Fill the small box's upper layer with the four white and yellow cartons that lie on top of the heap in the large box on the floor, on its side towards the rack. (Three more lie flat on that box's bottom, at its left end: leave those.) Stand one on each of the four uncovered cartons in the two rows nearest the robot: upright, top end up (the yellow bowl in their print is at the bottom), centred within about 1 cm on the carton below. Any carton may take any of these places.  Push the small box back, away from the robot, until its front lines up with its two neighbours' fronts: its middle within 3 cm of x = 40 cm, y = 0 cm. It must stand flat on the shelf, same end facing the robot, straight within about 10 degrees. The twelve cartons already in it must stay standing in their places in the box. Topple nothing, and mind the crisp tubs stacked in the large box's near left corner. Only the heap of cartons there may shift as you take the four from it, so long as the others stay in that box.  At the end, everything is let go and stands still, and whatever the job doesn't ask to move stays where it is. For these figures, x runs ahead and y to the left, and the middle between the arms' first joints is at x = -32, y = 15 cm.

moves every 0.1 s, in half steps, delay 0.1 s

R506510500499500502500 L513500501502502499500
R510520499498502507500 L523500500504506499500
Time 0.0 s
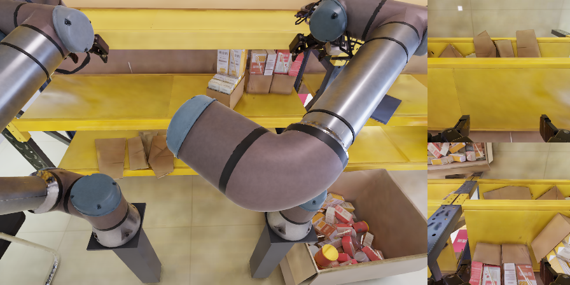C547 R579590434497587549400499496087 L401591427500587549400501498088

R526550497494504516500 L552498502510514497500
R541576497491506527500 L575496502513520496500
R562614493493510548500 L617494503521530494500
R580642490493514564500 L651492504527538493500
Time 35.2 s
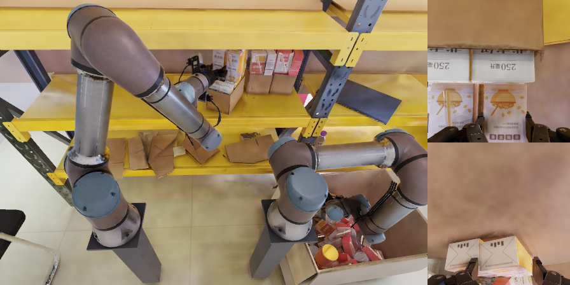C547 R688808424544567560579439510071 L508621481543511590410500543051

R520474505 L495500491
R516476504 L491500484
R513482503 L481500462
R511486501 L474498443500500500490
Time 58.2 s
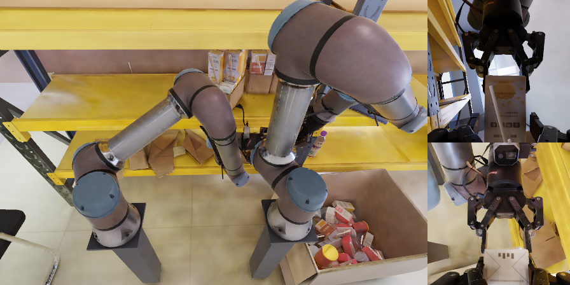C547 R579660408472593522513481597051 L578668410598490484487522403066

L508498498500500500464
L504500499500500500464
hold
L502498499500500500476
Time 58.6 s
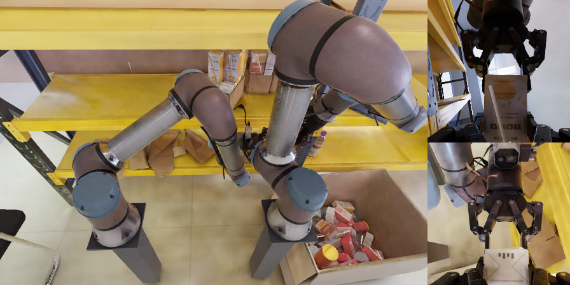C547 R579660408472593522513481597051 L579668410598490484487522403053

L502498499500500500480
R498500499500500500525 L502498499500500500480
R498500499500500500525 L502498499500500500480
R498498499500500500525
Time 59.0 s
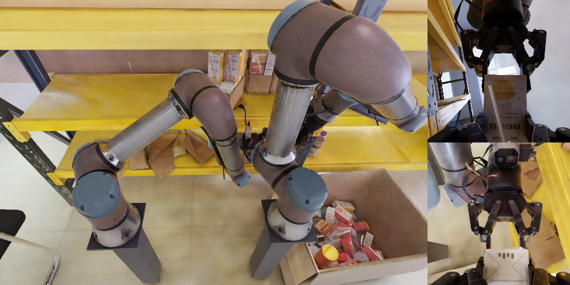C547 R579660408472593522513481597051 L579668410598490484487522403050

R498500499500500500525
R498490501500500500522
R500480500500500500507
R500448500
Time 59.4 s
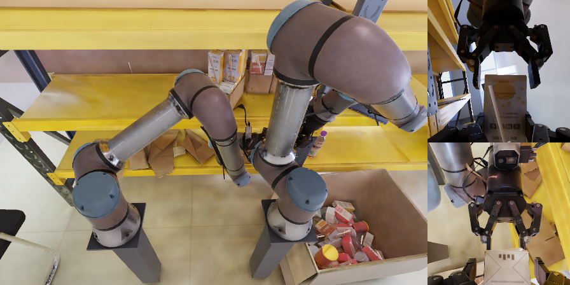C547 R579659407472593522513481597076 L580668410598490484487521403050

R500420500
R512410499 L490498501
R524408497 L478498502
R556426493 L446498507
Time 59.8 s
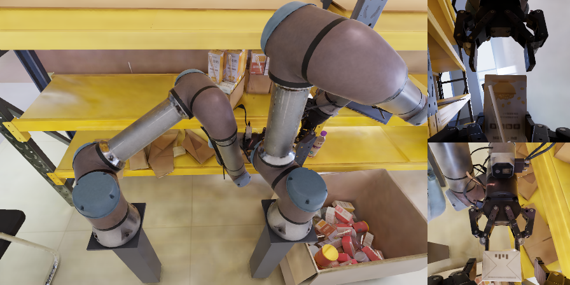C547 R579651407472593522513481597076 L580668409598490484487522403050

R586446489 L416500513
R626462475500504500500 L382488516519494503490
R658474462500508500500 L360474518538490508490
R671484430500526500500 L367454516564482513490
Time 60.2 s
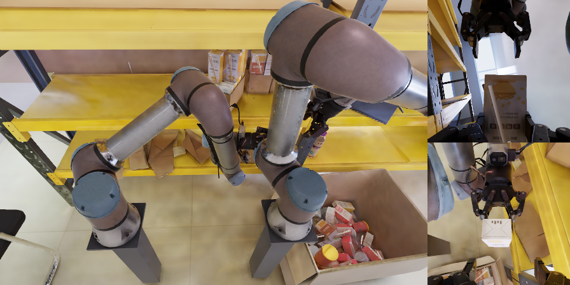C547 R589644406472593523514481597076 L571667411598491485487524404050

R675490397500540500500 L383438512586476518490
R669494370500556500500 L401428509601470522490
R663498349500566500500 L413420508611468525490
R644500352500566500500 L419418506615466526490
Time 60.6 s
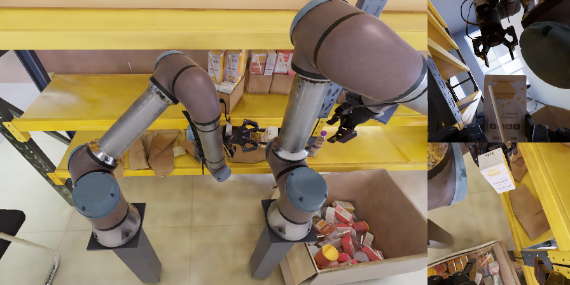C547 R610642396476593526528481594076 L557660412600500493494552415050

R627502361500562500500 L422416503618466528490
R596502390500548500500 L422416505619466531490
R572502416500538500500 L422416509619466533490
R545502446500524500500 L421418514618466538490
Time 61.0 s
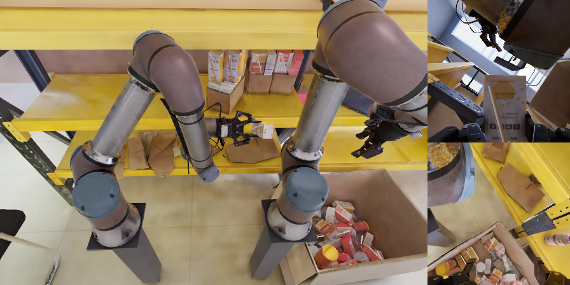C547 R625642380484593532551480584076 L548650413599511510496586449050

R528502467500514500500 L419420521616468543490
R516502483500506500500 L416424527613468549490
R508502492 L414426534611468554490
R505502496 L412432543606466562490
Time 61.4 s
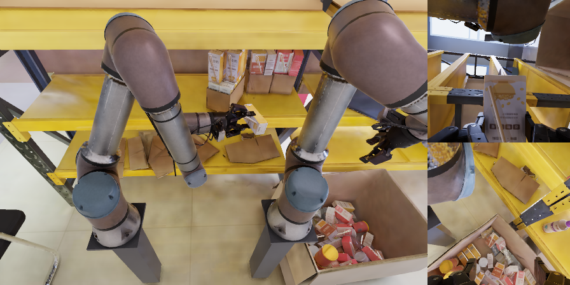C547 R629642375486593533557480580076 L539639415594517531484599494050

L410434550602466567490
L408438557597464573490
L407440561594462578490
L406440564593460580490
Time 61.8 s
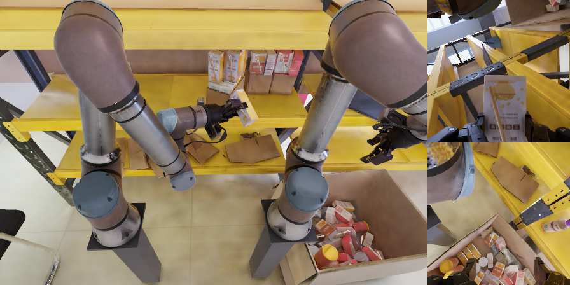C547 R630642375486593533557480580076 L528631421582522553458585531050

L406440566593460580490
L406438566591460581490
L406438566591460581490
L426442585584462576490
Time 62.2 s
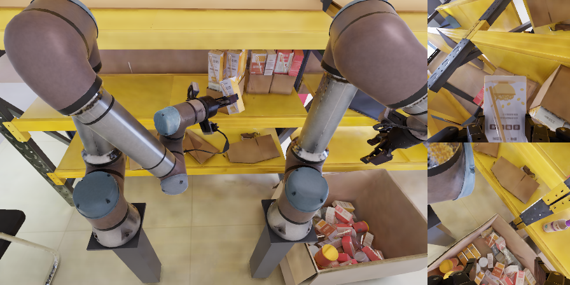C547 R630642375486593533557480580076 L517624429564521574428550548050

L444444605578464572490
L480456616559472554490
L508470625542480538490
L519482607525488522490
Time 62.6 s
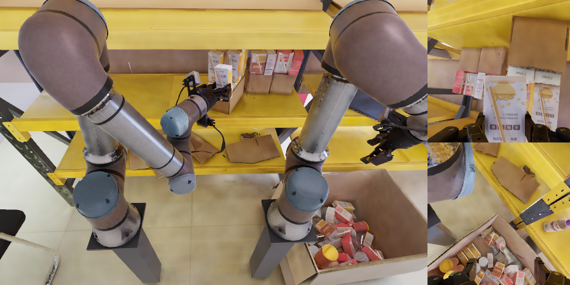C547 R630642375486593533557480580076 L511617440548511587412510547050

L526492586514492513490
L520496557506496507490
L512500536
L507502519
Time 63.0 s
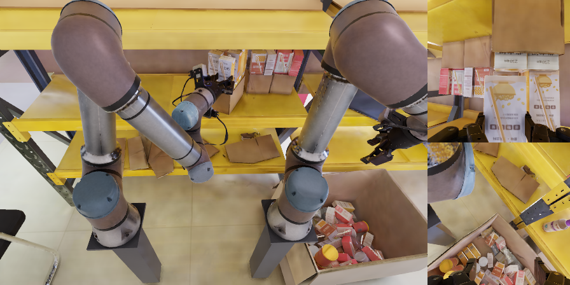C547 R630642375486593533557480580076 L513615451543507590410500543050

L503502512
L502502506
L501502504
hold
